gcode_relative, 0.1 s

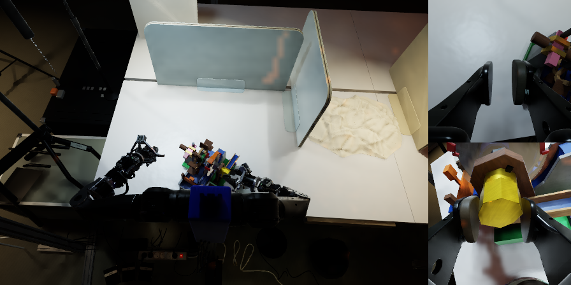R 268 -71 117, 40 87 -28, 80 -48 -36, 43. L 319 271 238, 67 -19 -72, -9 -98 17, 21. Camera -200 -13 1278, 48 1 -88, 4 -100 1

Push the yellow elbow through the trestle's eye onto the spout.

T1 G91 G1 X0.4 Y0.8 Z-0.2 A0.4 B-0.6 C0.3 S28.4
T2 G91 G1 X0.0 Y0.0 Z0.0 A0.0 B0.0 C0.0 S21.5
